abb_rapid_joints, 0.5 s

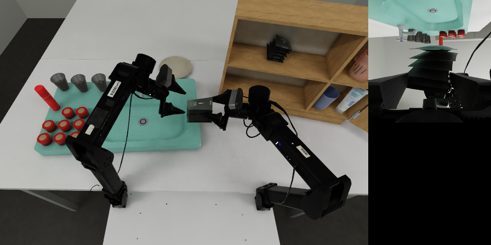R joints 21 70 60 -11 -48 -15, 273 -53 227, 30 93 -21, -95 30 1, 70. L joints -20 96 107 -74 52 56, 277 42 249, -3 -84 -54, 100 -3 -1, 87. Camera -193 29 837, 54 1 -84, 1 -100 0
T_ROB_R: MoveAbsJ [20.7,69.6,59.8,-10.7,-48.5,-14.9], vmax, fine, tool0;
T_ROB_R: g_MoveTo 70.0;
T_ROB_L: MoveAbsJ [-20.2,96.0,106.9,-73.7,52.3,55.7], vmax, fine, tool0;
T_ROB_L: g_MoveTo 87.2;

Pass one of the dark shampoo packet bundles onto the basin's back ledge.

T_ROB_R: MoveAbsJ [20.7,69.5,59.9,-10.5,-48.5,-14.8], vmax, fine, tool0;
T_ROB_R: g_MoveTo 57.4;
T_ROB_L: MoveAbsJ [-22.9,95.6,103.4,-67.7,51.1,51.9], vmax, fine, tool0;
T_ROB_L: g_MoveTo 87.7;
